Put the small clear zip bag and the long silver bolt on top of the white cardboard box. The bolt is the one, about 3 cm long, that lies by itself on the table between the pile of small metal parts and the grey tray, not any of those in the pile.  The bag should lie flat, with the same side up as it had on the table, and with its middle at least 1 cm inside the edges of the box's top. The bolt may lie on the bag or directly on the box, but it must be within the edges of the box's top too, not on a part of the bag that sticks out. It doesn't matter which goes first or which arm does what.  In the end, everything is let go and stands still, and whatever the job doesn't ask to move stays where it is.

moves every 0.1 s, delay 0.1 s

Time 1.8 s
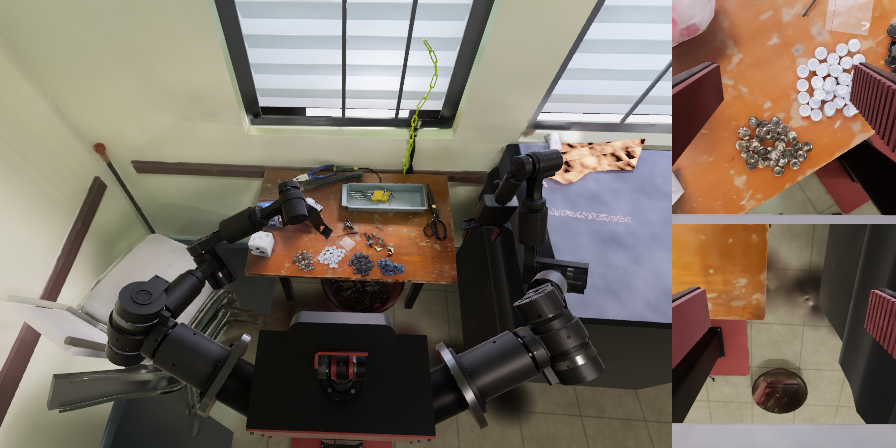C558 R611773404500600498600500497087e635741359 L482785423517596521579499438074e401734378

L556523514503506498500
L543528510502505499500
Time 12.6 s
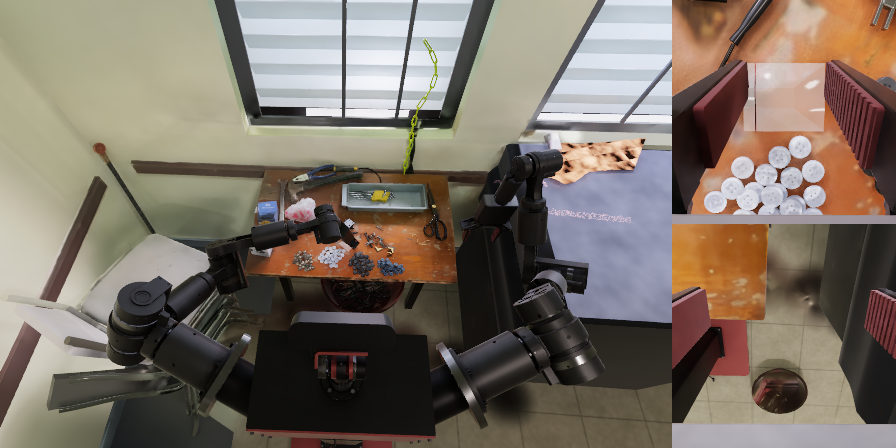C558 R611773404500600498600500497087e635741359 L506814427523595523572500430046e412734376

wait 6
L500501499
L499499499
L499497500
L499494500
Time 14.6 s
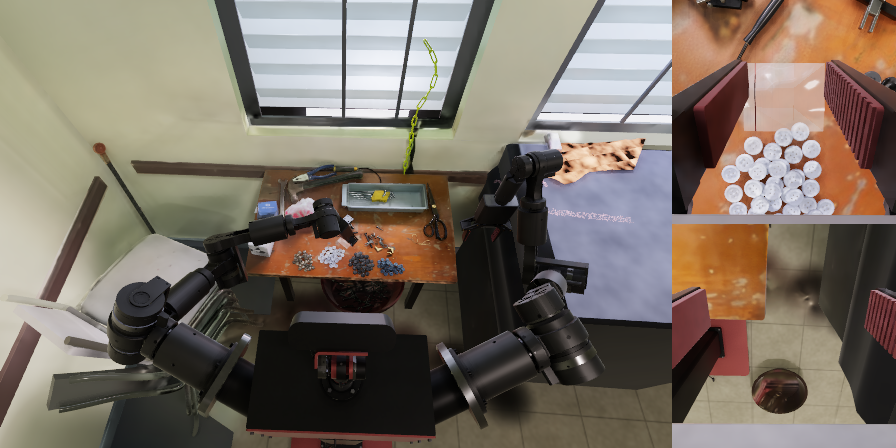C558 R611773404500600498600500497087e635741359 L505807426521595522572500431046e411731378

hold
R494501503502498501460 L497495500500498501500
R488502506503495502460 L493491500500497501500
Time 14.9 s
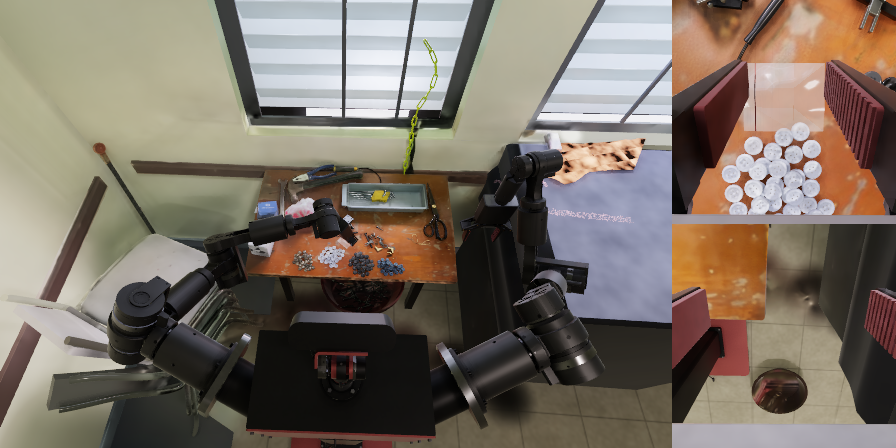C558 R611773405500600499600500497083e634741359 L505806426521595522573500431046e411731379

R475505511506490503460 L483482500499495501500
R464507516509487505479e502504495 L474476500499492501500
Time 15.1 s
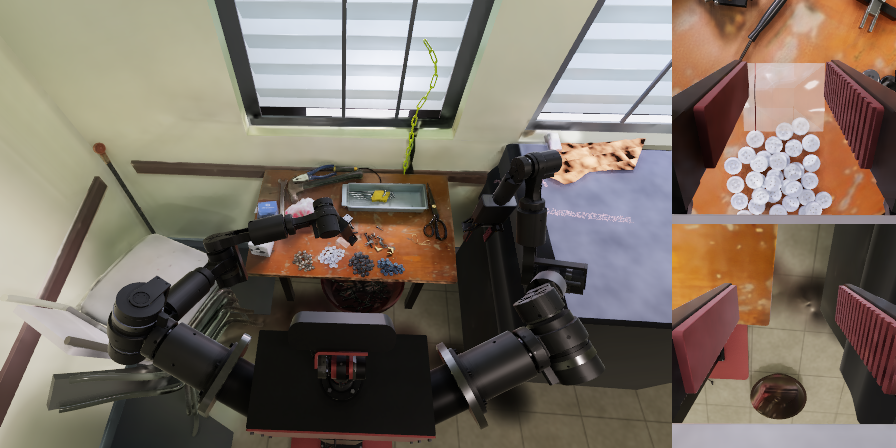C558 R608773407498600502600502502049e634741359 L503804426520595522574500433046e410730379

R450510521512483507500e501506492 L459472501499490501500
R442511524513480507500 L449471500499489501500
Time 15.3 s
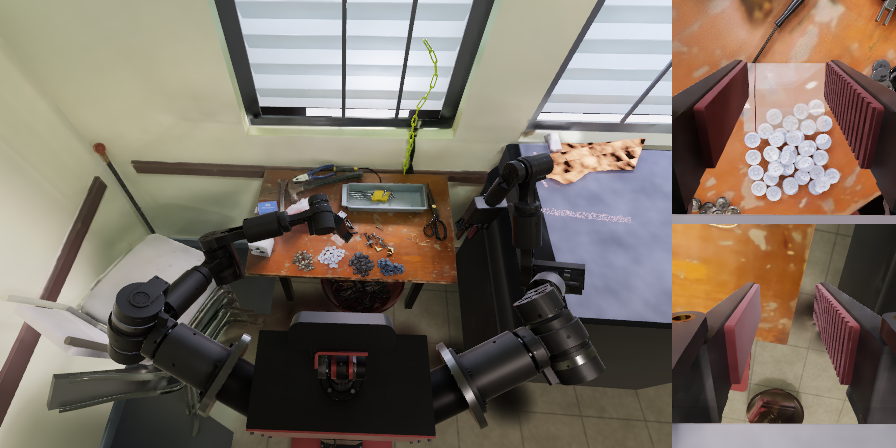C558 R599775411494599509599505513034e633743358 L497798426517596523578501438046e407730380

R437512526515479508500 L440475500499487501500
R436512526516478509500 L438479500499486502500
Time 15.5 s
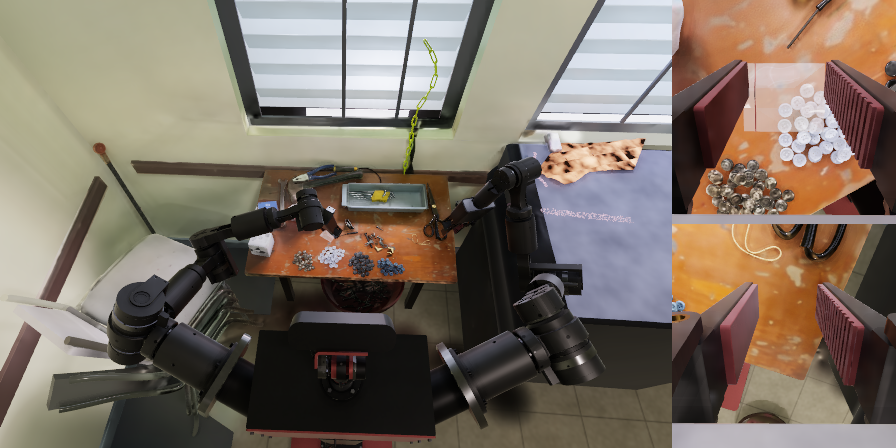C558 R587777417487597518596508528036e632745356 L486793427515596524584501445046e400730382

R437512526516477509500 L435484500499486502500
R437512525515477509500 L435487499498486502500
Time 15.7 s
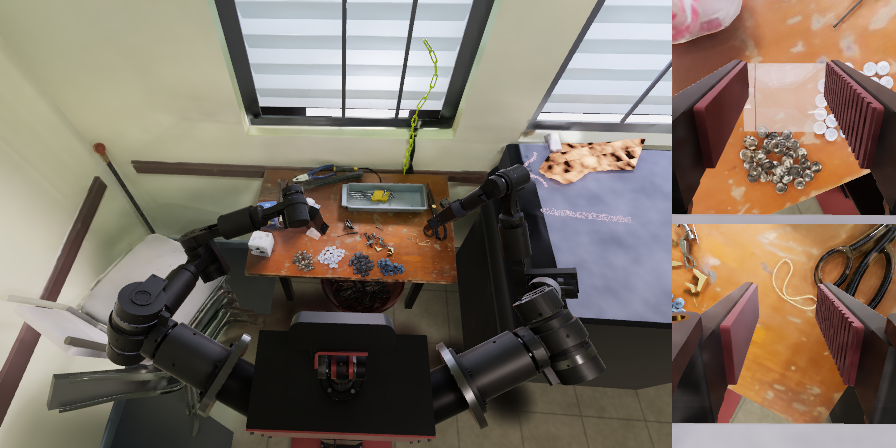C558 R575779424477593527589508545036e630748352 L473789427511596524589501454046e392730382

R438514525514479508500 L434490499498486502500
R437516525513481508500 L435491499499487502500e464506489
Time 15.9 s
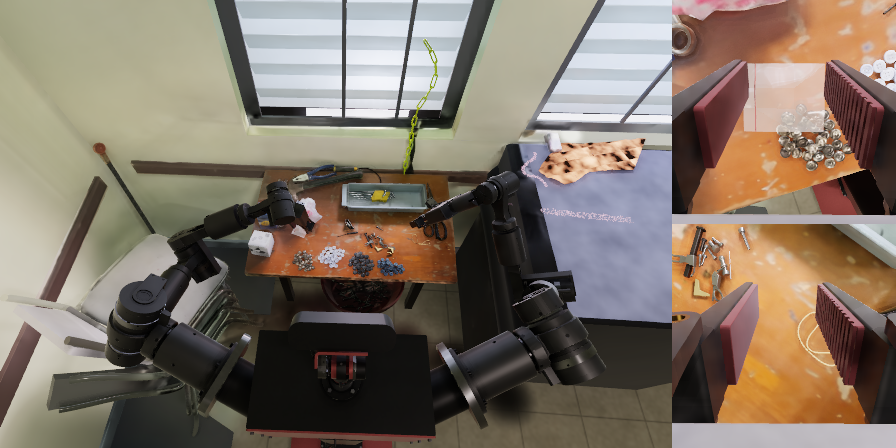C558 R562781430467588533579507561036e628751350 L460786427507597524593502464046e385731381

R441519523511484507500 L438495499499489502500e465507487
R446523521509486507500 L442498499499490501500
